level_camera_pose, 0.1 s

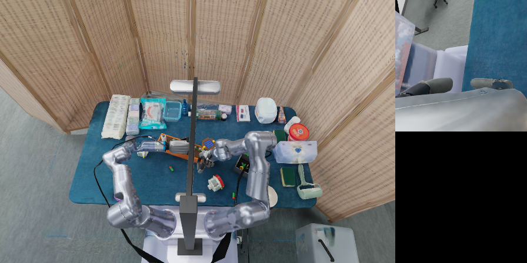R 36 1161 466, -53 61 -59, -13 62 77, 26, tips -11 100 117, -23 129 134, -28 82 85, -45 82 78, -63 85 72. L -39 1195 650, 26 70 66, 94 -2 -34, 25, tips -5 93 118, 14 121 147, 16 84 79, 34 89 74, 51 88 66. Camera 1331, 2 85 52, 100 -3 0
R509790366447561441487562577026t500500500i500500500m500500500r500500500l500500500 L490799413526570566594498466025t500500500i500500500m500500500r500500500l500500500

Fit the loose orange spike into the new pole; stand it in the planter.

R509790366447561441486562577031t500500499 L490800412526571566594498466000t500500501
